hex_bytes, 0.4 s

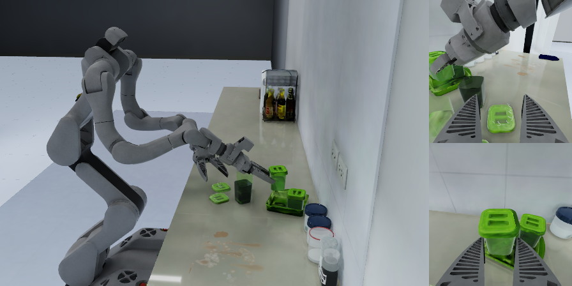R 237 760 1652, 84 54 5, 6 0 -100, 63. L 8 774 1695, 40 39 -83, -90 0 -44, 91. Camera 873, 0 34 94, 100 0 0

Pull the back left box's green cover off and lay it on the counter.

6C19D36778887FA7C1CFB8CA7D58477EF81A803390
